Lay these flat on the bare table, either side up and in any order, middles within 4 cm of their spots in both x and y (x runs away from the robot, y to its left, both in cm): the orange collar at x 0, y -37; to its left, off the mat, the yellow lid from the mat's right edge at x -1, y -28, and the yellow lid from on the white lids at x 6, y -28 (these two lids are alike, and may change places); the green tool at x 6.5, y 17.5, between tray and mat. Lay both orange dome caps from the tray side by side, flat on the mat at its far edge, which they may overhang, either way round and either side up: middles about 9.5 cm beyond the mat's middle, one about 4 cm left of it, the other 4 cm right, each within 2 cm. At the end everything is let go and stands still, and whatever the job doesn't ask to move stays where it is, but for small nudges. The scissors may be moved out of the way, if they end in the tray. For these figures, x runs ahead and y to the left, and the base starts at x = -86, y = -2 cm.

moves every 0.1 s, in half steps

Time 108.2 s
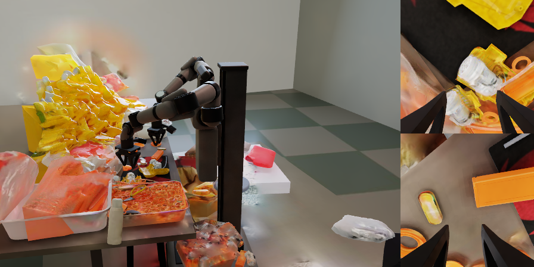C520 R437695744499600500459499409033e492595794 L416687654501600501584499445050e485598608

R489500462500522498500 L517492444500502502492
R486500452500524500500 L522492422500500502494e557498477
R495502465500514498500 L513494443e541500483
R494502465500516498500 L515496446500500500493
R489500458500522498500 L522496442500504498495
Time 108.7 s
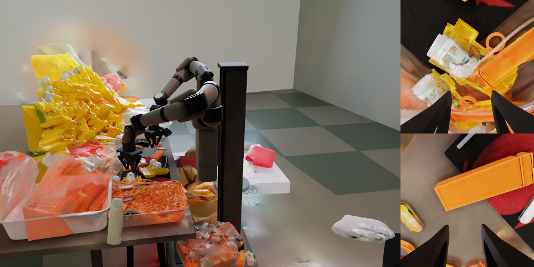C520 R433695735499600500443499418033e484596793 L420686641500600501582500442039e494597605

R489500448500524498500 L522494422
R496502467500514498500e462492481 L515496444
R496502467500514498500e463490477 L516498452500500500495
R483498459500522502500 L520498442500502500495
R477496446500526502500 L524498423500500500494
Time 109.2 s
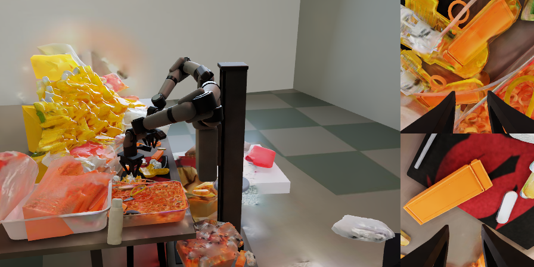C520 R430694725499600501428500431033e473595788 L424685626500600500581500441032e502596604

R493500465498514500500 L517498446
R498504466498512498500 L516498452500500500495
R491502462498520500500 L519496444500502500492
R484500452500522502500e444504464 L522496426500500500493
R493502465500514500500e462498469 L517496444
